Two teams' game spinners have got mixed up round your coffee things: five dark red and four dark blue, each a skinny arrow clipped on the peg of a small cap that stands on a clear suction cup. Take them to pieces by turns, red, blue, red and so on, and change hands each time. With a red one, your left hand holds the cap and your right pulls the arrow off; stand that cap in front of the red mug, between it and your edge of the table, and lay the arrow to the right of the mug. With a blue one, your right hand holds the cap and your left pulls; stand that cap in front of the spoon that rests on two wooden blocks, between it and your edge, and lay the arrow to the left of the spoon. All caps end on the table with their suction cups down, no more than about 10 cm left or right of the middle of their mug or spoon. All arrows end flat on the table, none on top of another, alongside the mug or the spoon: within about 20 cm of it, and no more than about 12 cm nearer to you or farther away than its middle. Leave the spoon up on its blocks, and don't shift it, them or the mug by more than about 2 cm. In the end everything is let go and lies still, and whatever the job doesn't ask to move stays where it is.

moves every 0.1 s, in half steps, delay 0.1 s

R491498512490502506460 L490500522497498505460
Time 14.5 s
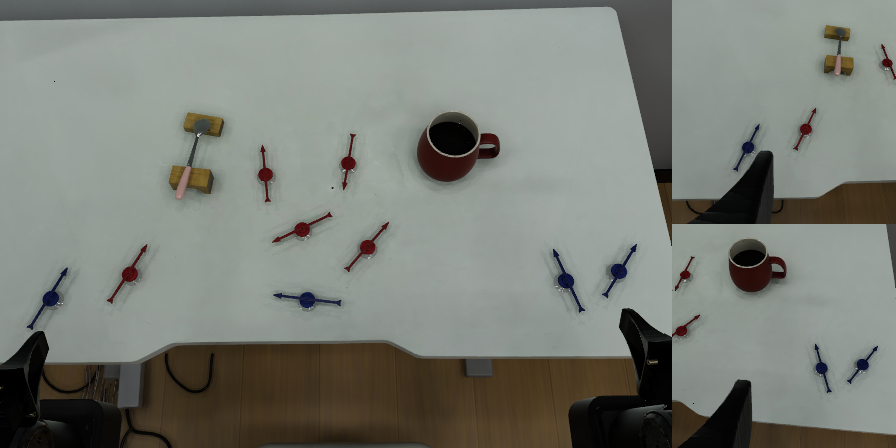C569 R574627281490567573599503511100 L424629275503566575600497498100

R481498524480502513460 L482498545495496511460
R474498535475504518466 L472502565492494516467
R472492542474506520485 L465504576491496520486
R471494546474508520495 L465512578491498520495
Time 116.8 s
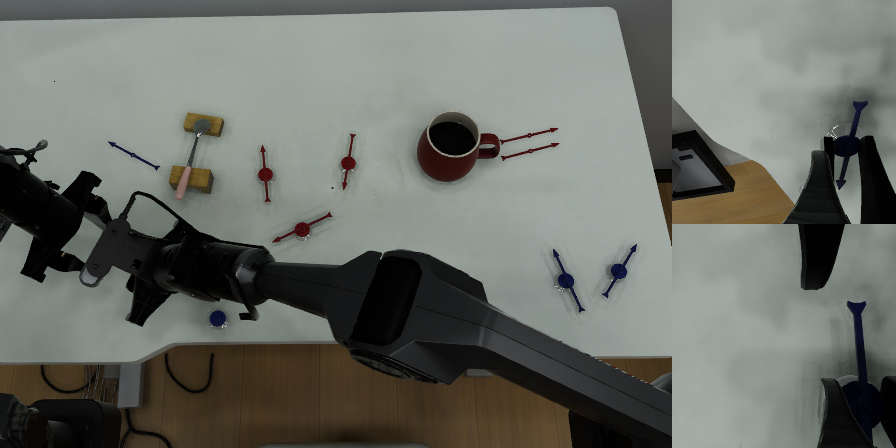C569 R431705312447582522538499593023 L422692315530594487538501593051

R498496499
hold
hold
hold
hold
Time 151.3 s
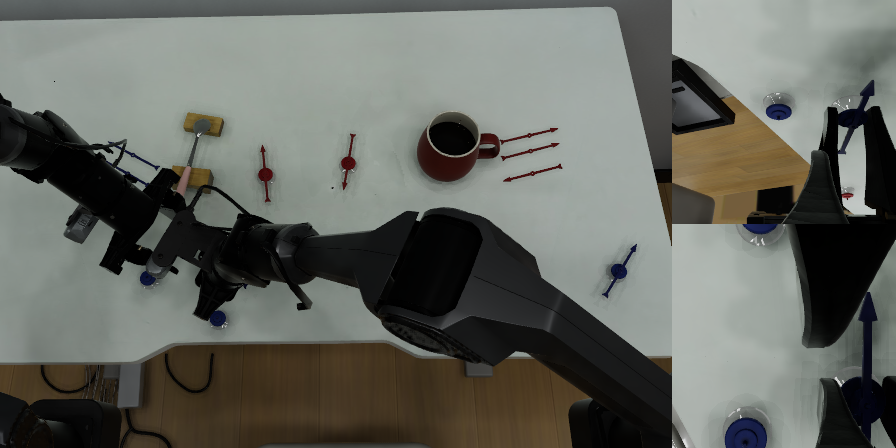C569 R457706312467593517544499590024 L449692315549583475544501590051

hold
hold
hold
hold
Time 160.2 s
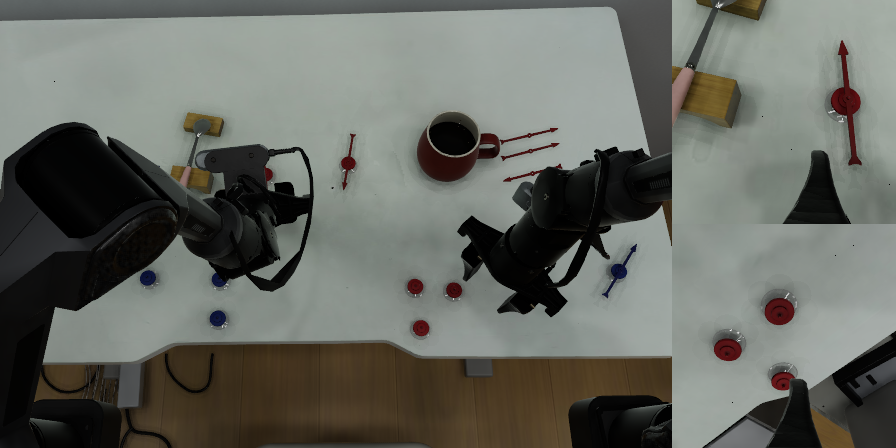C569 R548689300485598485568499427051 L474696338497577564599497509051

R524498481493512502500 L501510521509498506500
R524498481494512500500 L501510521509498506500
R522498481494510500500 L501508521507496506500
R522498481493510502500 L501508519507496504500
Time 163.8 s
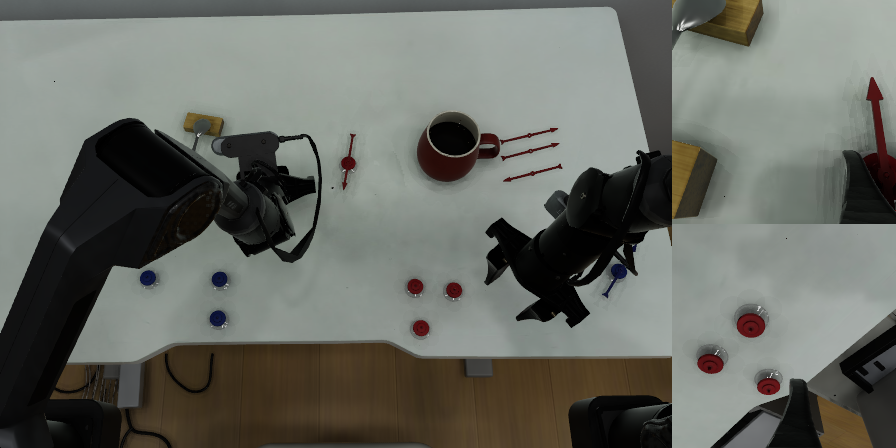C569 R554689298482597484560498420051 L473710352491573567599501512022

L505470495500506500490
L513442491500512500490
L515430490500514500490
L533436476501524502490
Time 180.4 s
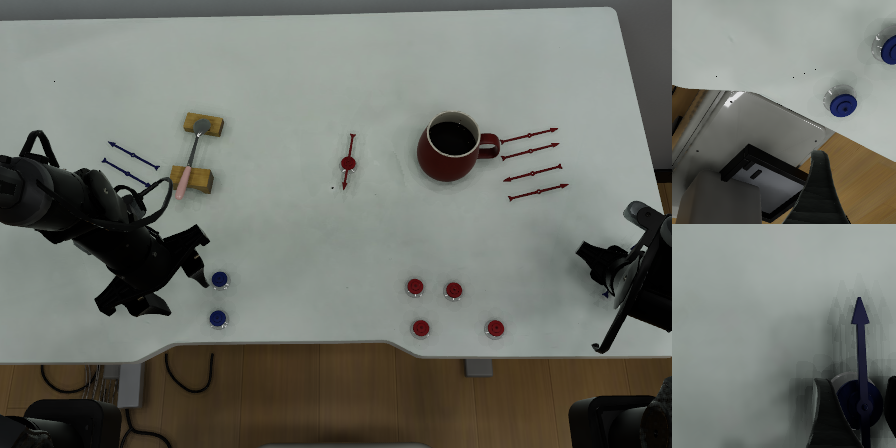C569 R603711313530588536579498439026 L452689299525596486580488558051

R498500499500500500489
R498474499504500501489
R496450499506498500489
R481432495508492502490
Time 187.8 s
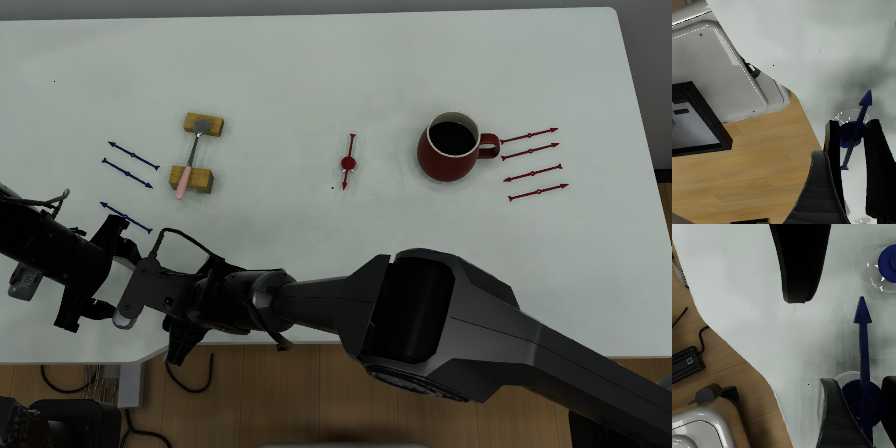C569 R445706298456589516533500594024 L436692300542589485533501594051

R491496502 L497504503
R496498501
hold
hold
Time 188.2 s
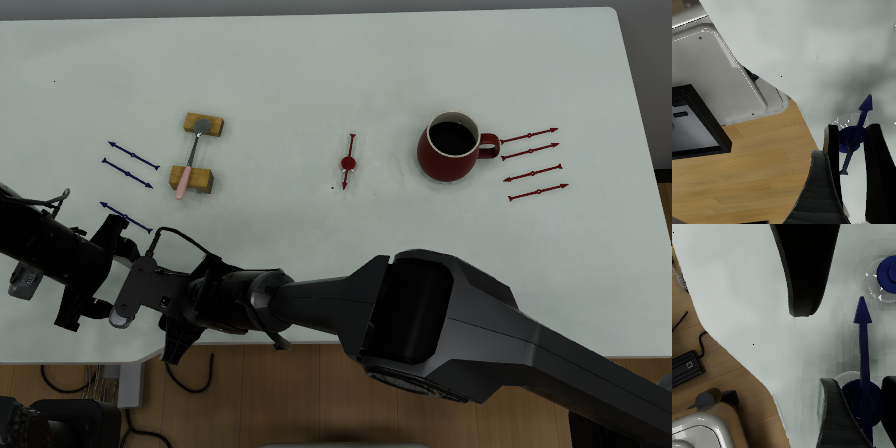C569 R444705298456588516533499594024 L435692300541590485533500594051

hold
hold
L505524503498500499478
L509544504498500499478
L507540504500500500488
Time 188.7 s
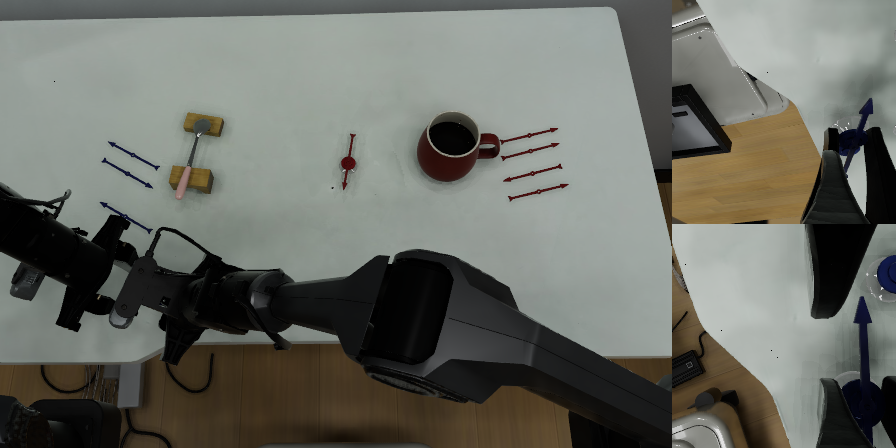C569 R444705298456588516533499594024 L436696300542589484532501595030

L508538502
L508534500
L508526500
L506520500
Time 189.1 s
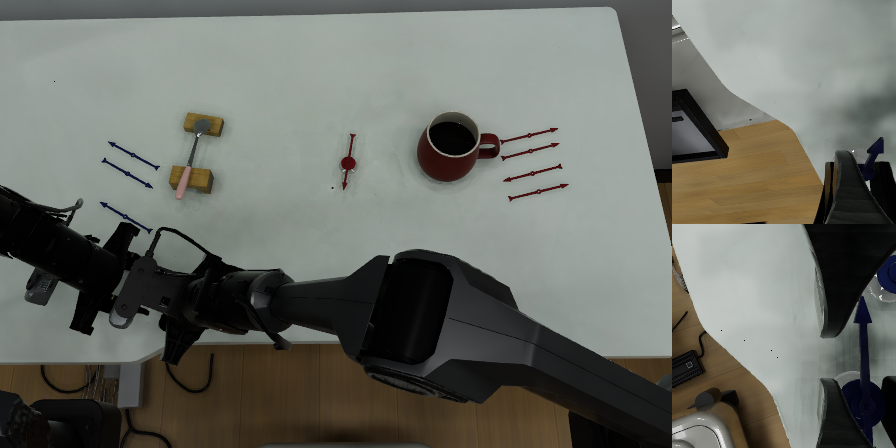C569 R444705298456588516533499594023 L436701300542590485532501595029

L506518500
L504512499
L504506499
hold
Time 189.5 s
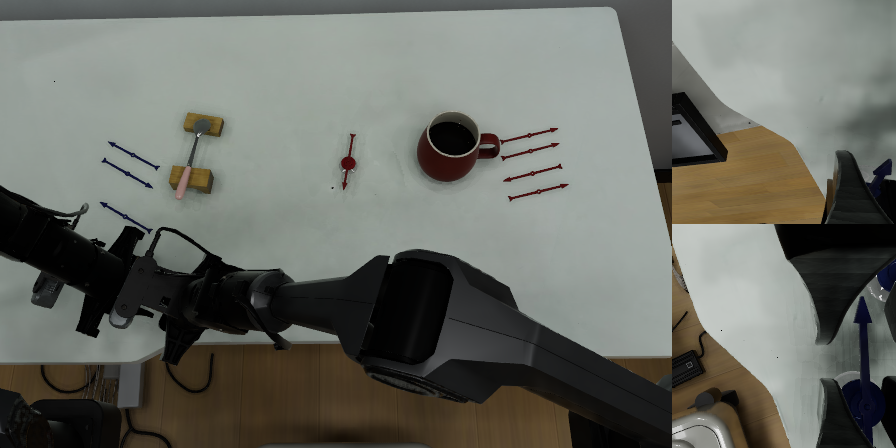C569 R444705298456588516533499594023 L437704300542590485532501595029

hold
hold
hold
L502500499500502500471
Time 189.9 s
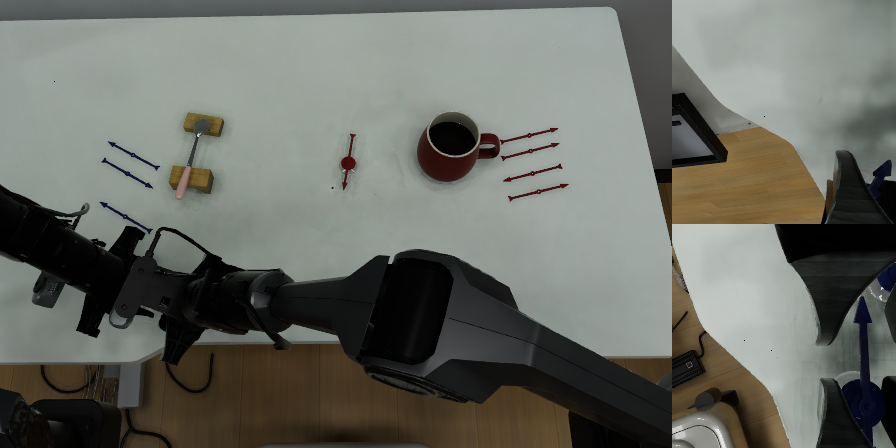C569 R444705298456588516533499594023 L437704300542590485532501595029

L502500501500502500471
L500500500500500500486
L500500500500500500493
L500492500500500500493
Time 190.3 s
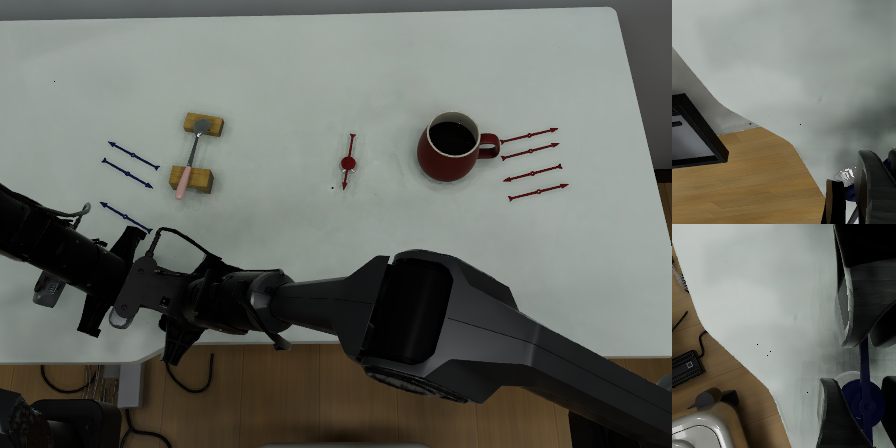C569 R444705298456588516533499594023 L437704300542590485532501595007

L500486500500500500493
L500478500
L500470500
L502474501
R503504497 L504480499
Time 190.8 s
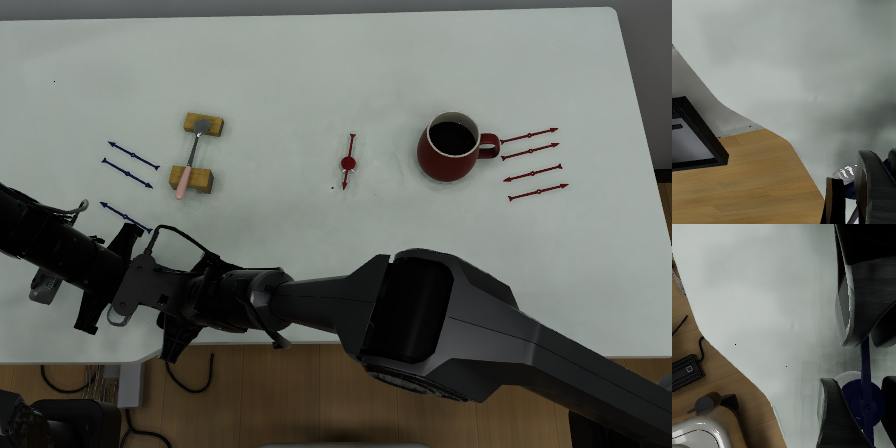C569 R443705299454587517533500594023 L436702301540590485533501594007

R505508495 L507486498
R505506495 L505488497
R503502497 L503490497
L503492495
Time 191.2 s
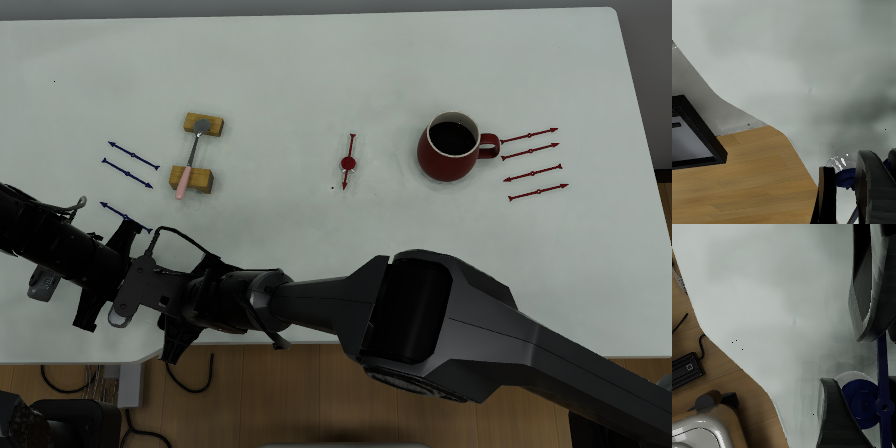C569 R444705298455588516533500594023 L437701302541590486532500595007

L502496494
L502498494
L501500496
hold
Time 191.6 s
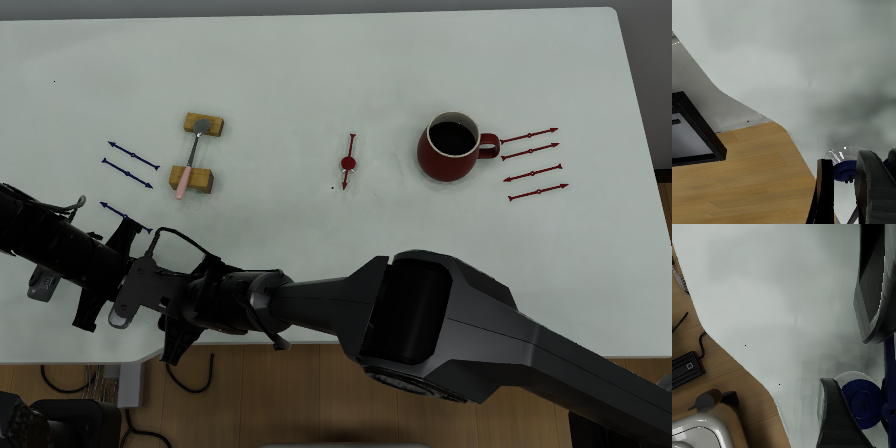C569 R444706298455588516533500594023 L437700302541590486532500595007

hold
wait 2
R498510499 L477494508
R498522499 L454488517
R498526501 L439488534501502502493
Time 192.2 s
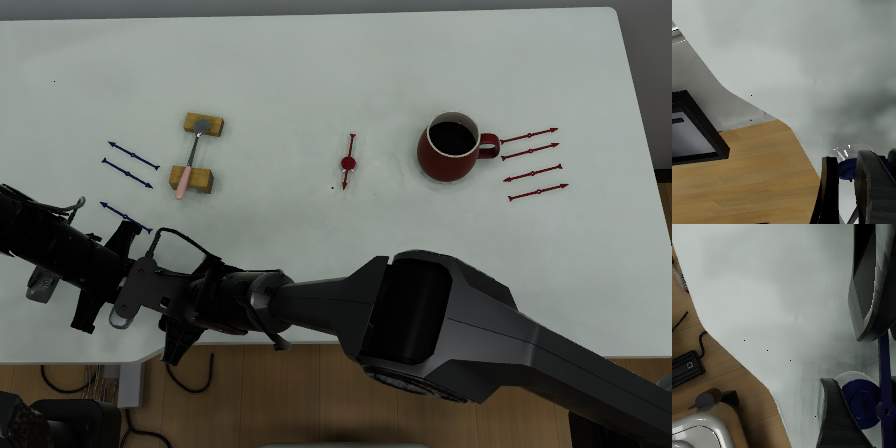C569 R444706298456588516533500594023 L436700301542589484533501594007

R495526503 L432490552503506503493
R489516503 L445496568505508505493
R486506505503498505490 L455502577503508505493
R484500504503498505515 L467510578501508504493
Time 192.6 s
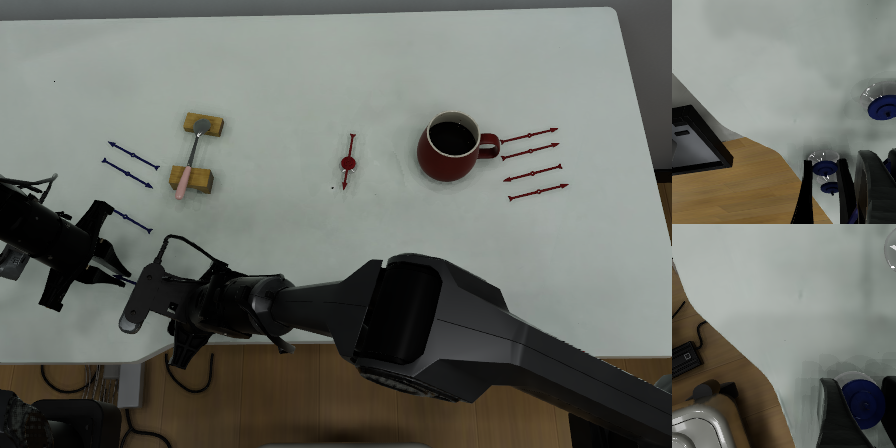C569 R446711298458589515533499594023 L426698309540590485536500593007

R486498505503498505515 L471514577499508504493
R488498505503500505510 L474514576499508504493
R488496505 L473514578501508504493
R493478502 L473514578501508504493
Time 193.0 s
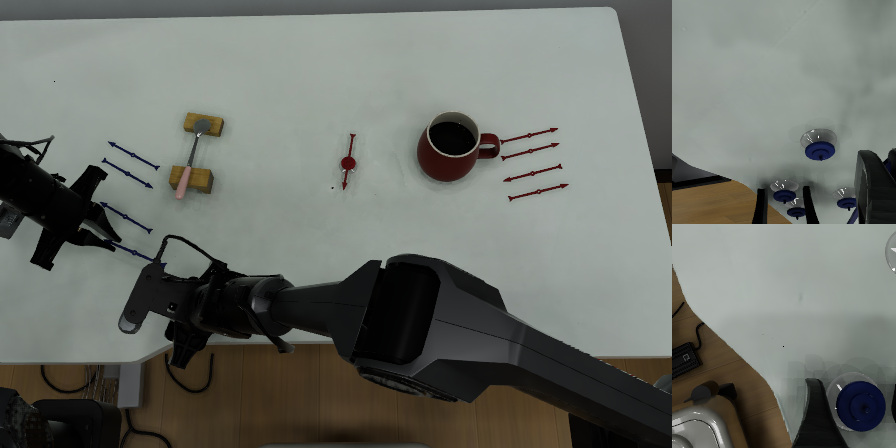C569 R446711298458589516532499595037 L421699322537591484540500592007

R498460499 L475514578501510504493
R511450499498510499500 L475514578501510502493
R516444500497520497500 L475514578501510502493
R532458502496528493514 L475514578501508504493
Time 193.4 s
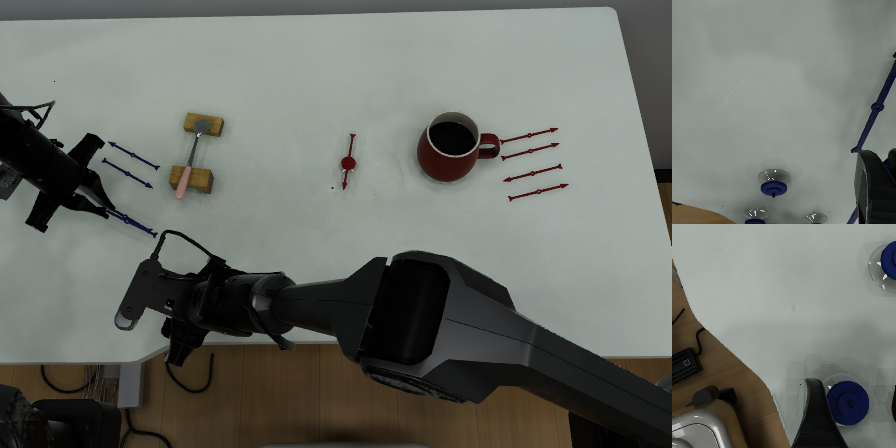C569 R446705299457589518537499593037 L416702336535592483545499589007

R547472504494534490514 L475514578501508504493
R558486509495536488507 L480526567501508504493
R563490513493536488500 L484538554501508502493
R565492513493536488500 L491544533
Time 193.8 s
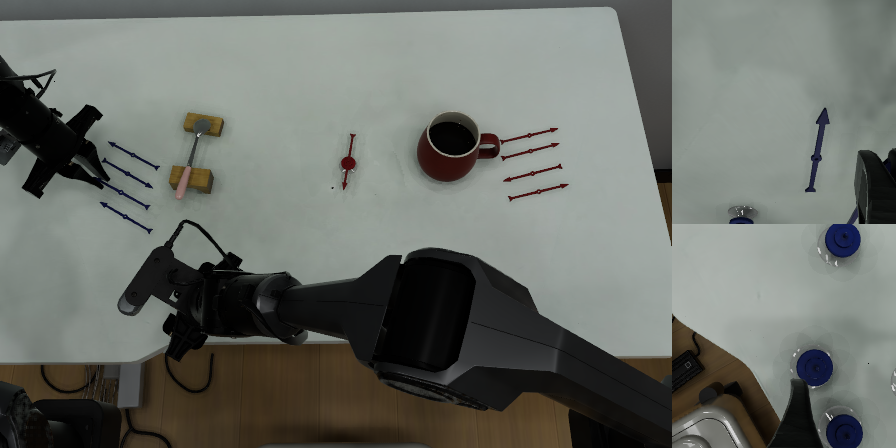C569 R452701300464591522551499586051 L413704347532593483549499587007

R566490515492538490500 L495542517
R566492515492538490500 L499534510
R568492518492538490500 L500528508
R550494515496526493500 L499518510
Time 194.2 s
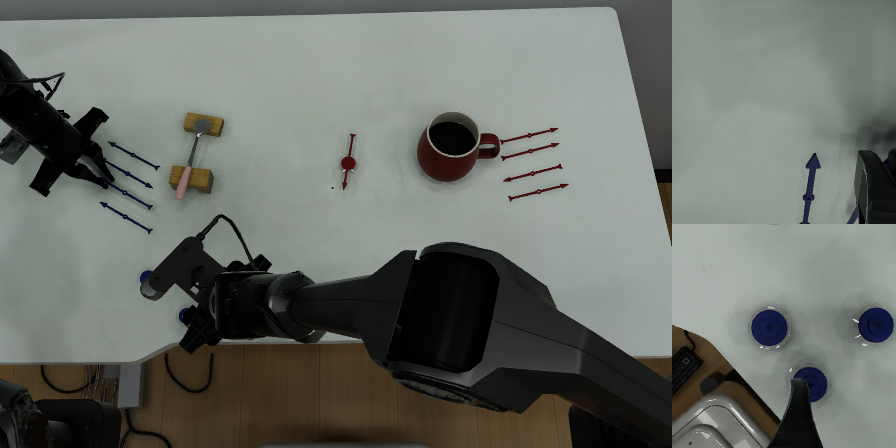C569 R462700301474593525568500573051 L413711348532593481550501587007

R547494517496524493500 L497512512503502503514
R546494514496524493500 L496508514503502503514
R546494514496524493500 L498506514504502501510
R536494512497518495500 L499506512
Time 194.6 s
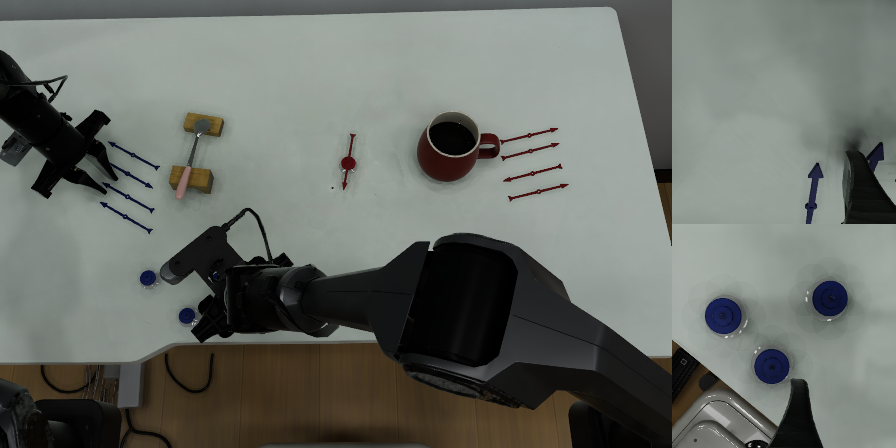C569 R467699302479594525576500565051 L412711349532593481551501586020

R532494511497516495500 L499506510
R530494510497514495500 L500504506
R531496508497514495500 L501504504
R531496508497514495500 L499504502
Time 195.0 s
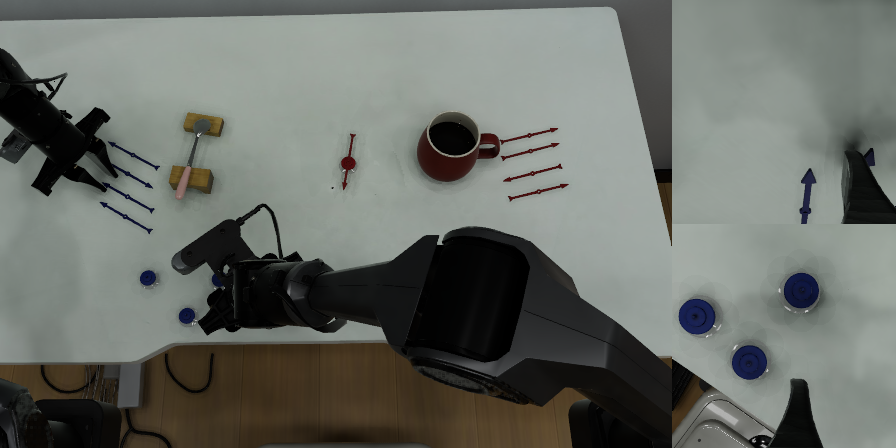C569 R470699304481595526580500560051 L412712350531593481551500586020

R531498506497514495500
R531496508497516495500
R527496507497512495500
R521496506497508495500
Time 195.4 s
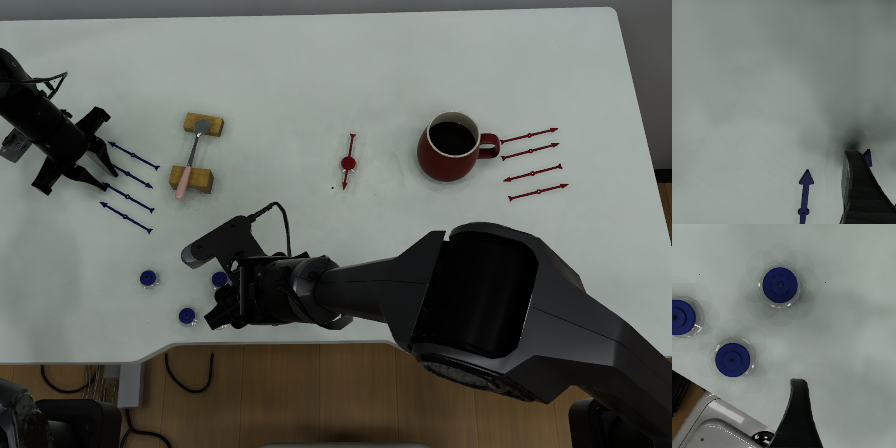C569 R473698304484595526584500554051 L412712350531593482551500586020

R517498505499506496500
R516498502499506496500
R514498502499504496500
R514498502
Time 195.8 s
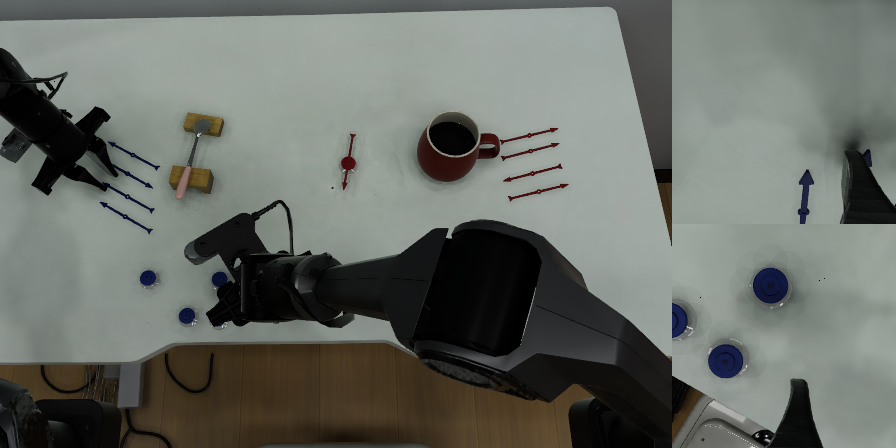C569 R474698305484595525585500553051 L412712350531593482551500586020

R510498503
R508500502
R504500501
hold
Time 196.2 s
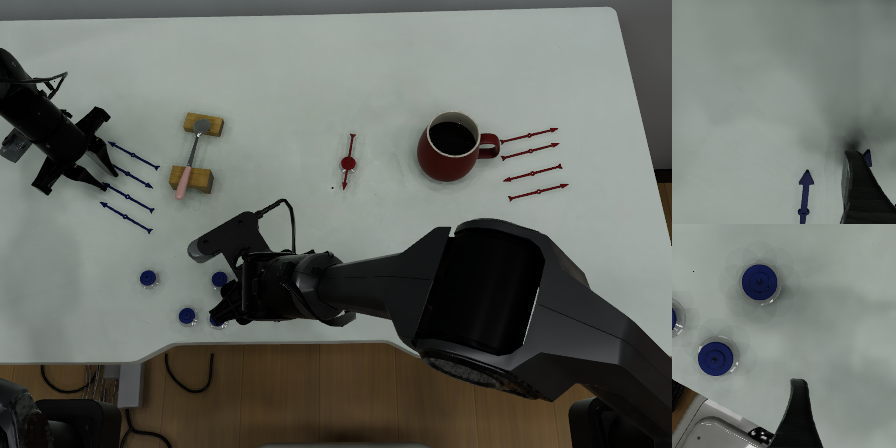C569 R475698305486596525585498552051 L412712350531593482551500586020

hold
hold
R519498505496512499500 L498478499504498501500
R539496510492524498500 L496454501508498502500
R555496512491532496500 L506430500518500501500
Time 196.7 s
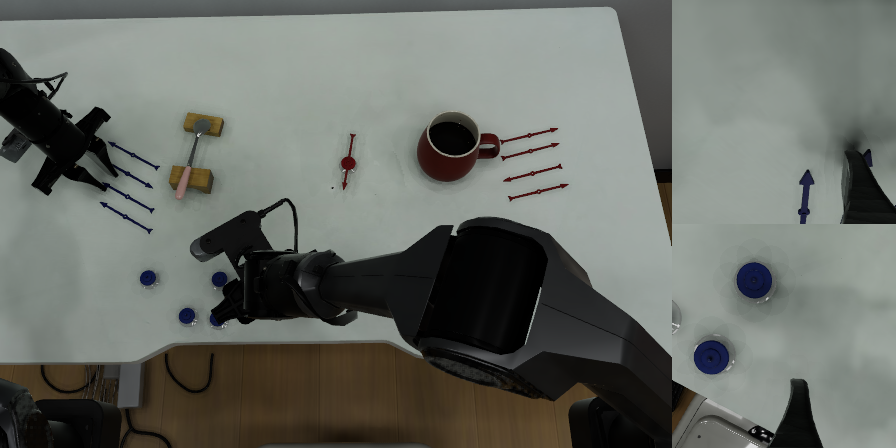C569 R478697305488596524588499548051 L412711349531594483551499586020

R559496513491536496500 L515408506529502499500
R559496513491536496500 L534406511536506497531
R557494513490538497500 L551412509538510498531
R557494513488538497500 L571432506535516499517
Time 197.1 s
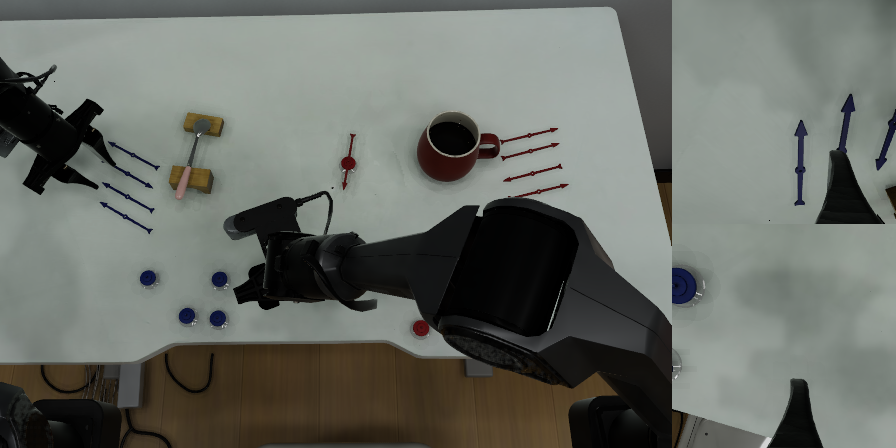C569 R486696308494597522595498532051 L414701349530595494553489584041

R557494511488538499500 L582446503533518500500
R559496511488536499500 L586462504532520502500
R559496511490536499500 L588470503531520502500
R557496511490536499500 L586474502530522504500
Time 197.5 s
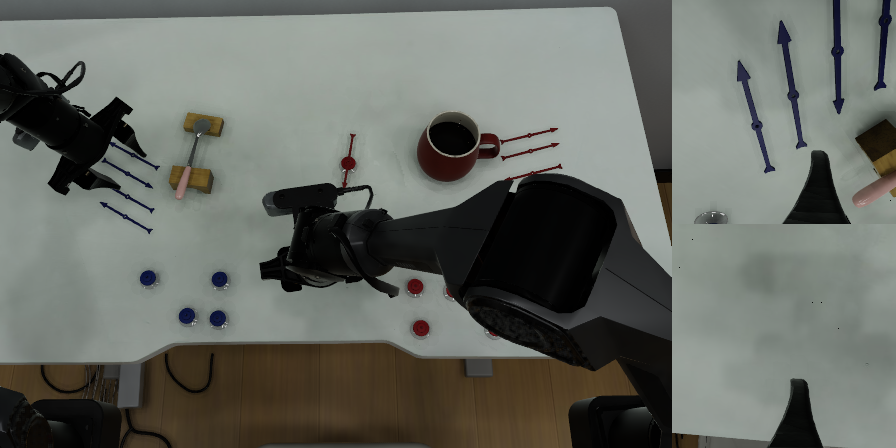C569 R496695310499599516599499512051 L427696348529595505562477575051

R557494511490536499500 L586476502530522506500
R557494511490536499500 L586476502529524508500
R557496511489536501500 L586476502529524508500
R557496511489536501500 L588476503530526510500
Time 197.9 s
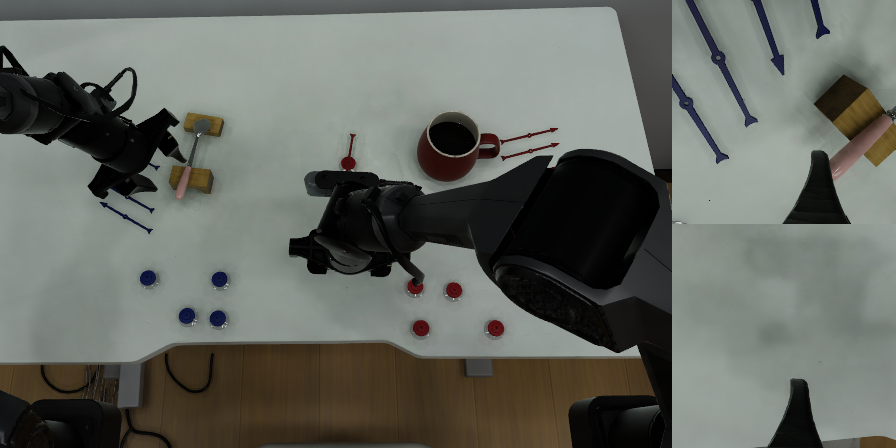C569 R506694312502599511600499491051 L441696346527595514574470561051

R557496511487536501500 L586476502530526510500
R557494511489536501500 L586476502532526511500
R557494511489536503500 L584474502532526511500
R558496509489536503500 L585474500532528513500
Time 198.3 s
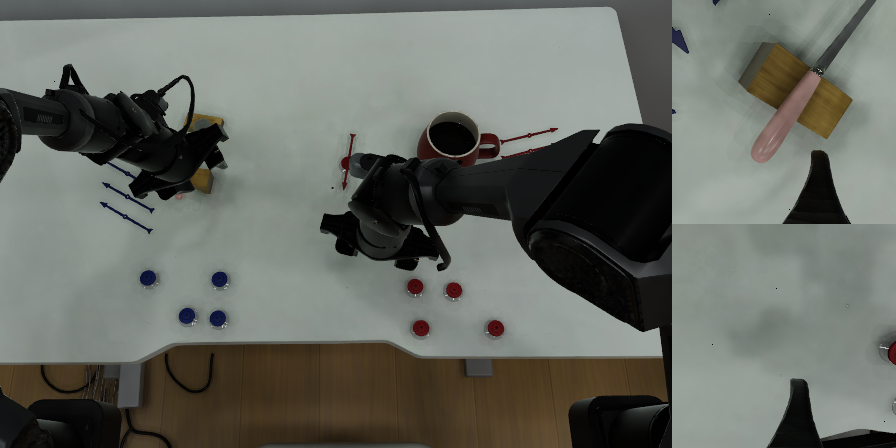C569 R515692315503600504596499471051 L456696345524594524585468542051

R556496509489536503500 L585474500531528515500
R556496509489536503500 L587474500533528515500
R556496509491534504500 L585476500534526513500
R555496510490534506500 L583478497534526513500
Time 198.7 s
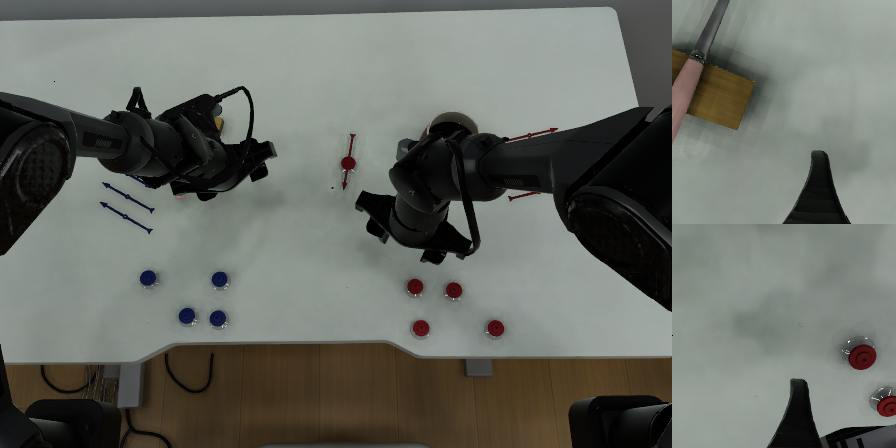C569 R525691317501600498587498451051 L470695345521591536593470522051

R555494510490534506500 L582484495532526513500
R555494512492534506500 L583486493531526515500
R553494510492532506500 L585486493531526516500
R554496508492532508500 L585482498532522519500
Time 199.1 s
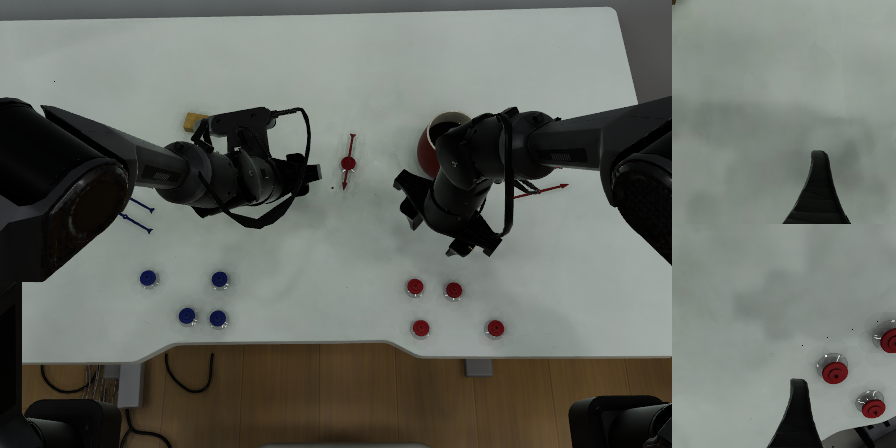C569 R534690319497600494575498434051 L483695343520586548597477500051

R552496508492532508500 L584478504533520517500
R536498505495522505500 L559478505524512511500
R516500500495510503500 L550486507520508511500
R505502497 L545492510520504511500
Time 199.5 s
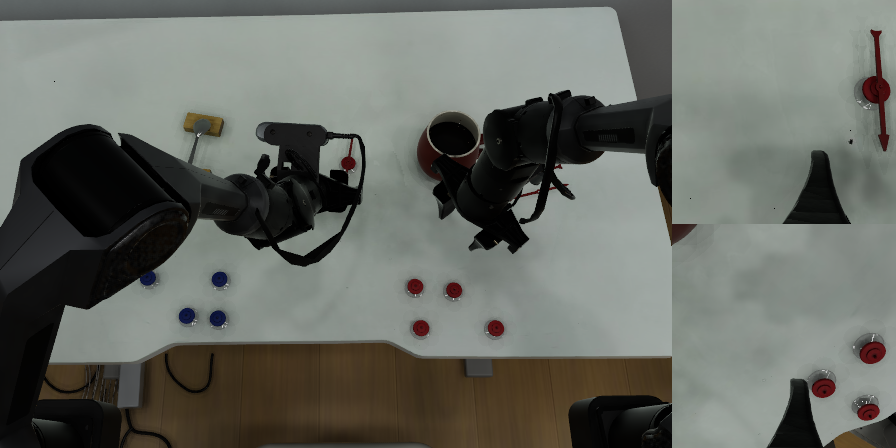C569 R542689321492599492562499422051 L495695342518580558598489485051

R501502496 L545494510519504513500
L537492508514502508500
L526492513509500504500
L518494517506496500500
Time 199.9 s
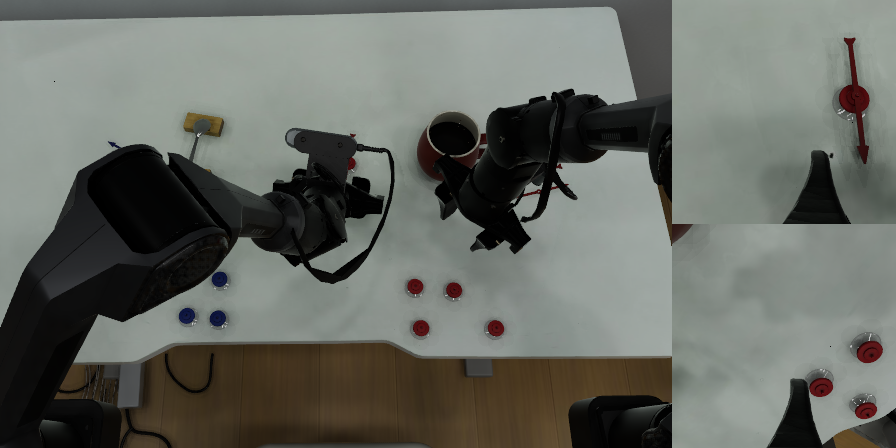C569 R542689321491599491562498422051 L501697343513576563598498481051

L514496518506496500500
L512496516505496497500
L513494514505496497500
L515492514505496497500
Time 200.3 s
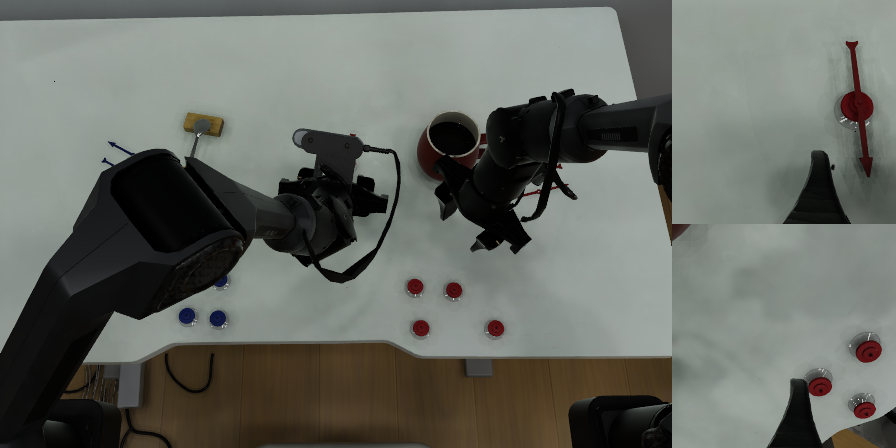C569 R542689320491599490563498422051 L502700345511575565598501482051

L514492516505496497500
L513488512
L512484509
L511480507
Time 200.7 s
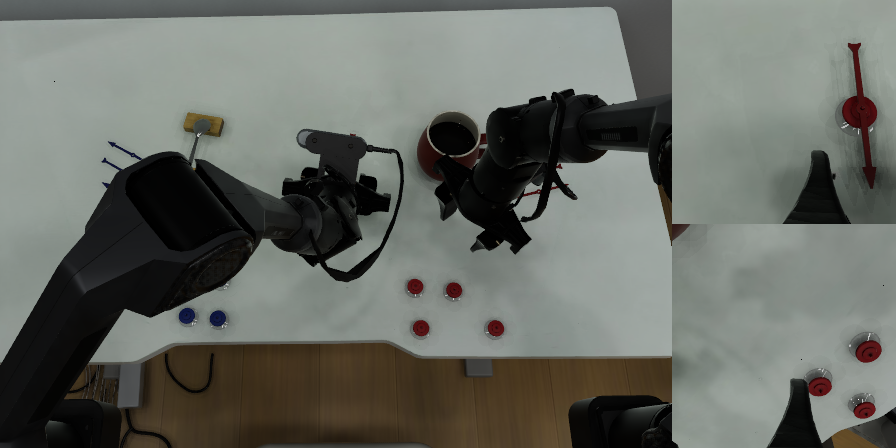C569 R542689320491599490563498422051 L503702346510575566598502483051

L509478504
L509478504
L509480504
L509480504
L509480506
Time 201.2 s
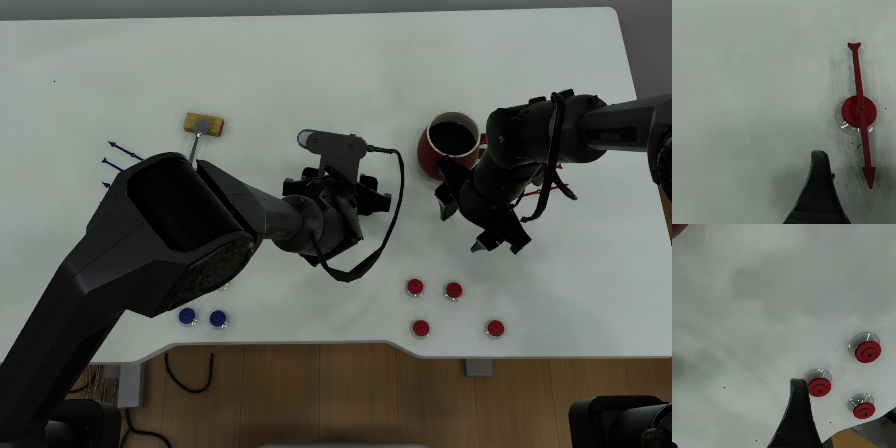C569 R542689320491599490563498422051 L503702346510575566599502483051

L507484506
L503490503
hold
hold
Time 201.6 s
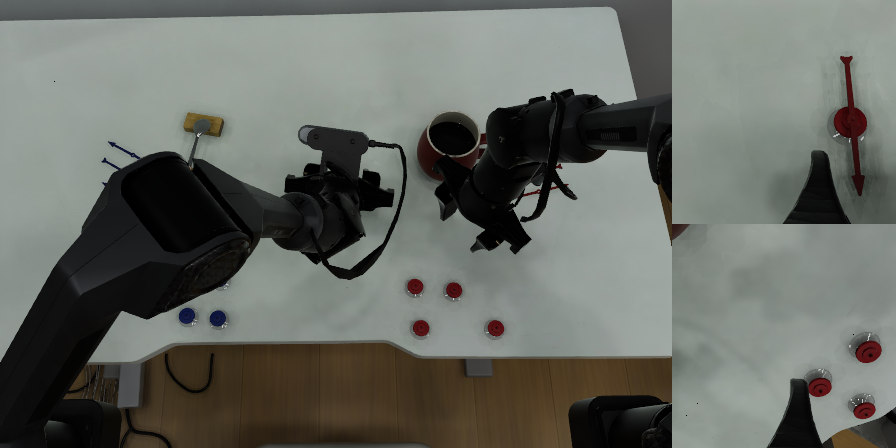C569 R542689320491599490563498422051 L504699347511574567599500484051

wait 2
L502518515500502500491
L507534529500502500491
L506548539499500502495
L502558540
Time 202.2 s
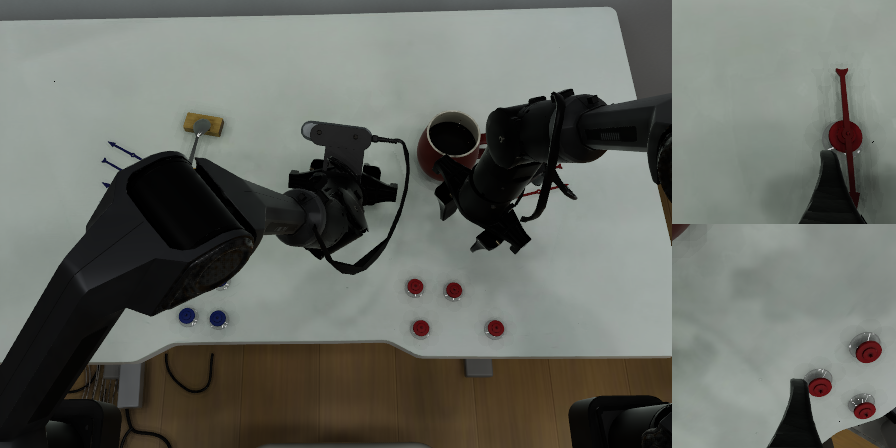C569 R542689320491599490563498422051 L506701351511572568599499485042

L500554533
L498548524
L498540516
L497534512
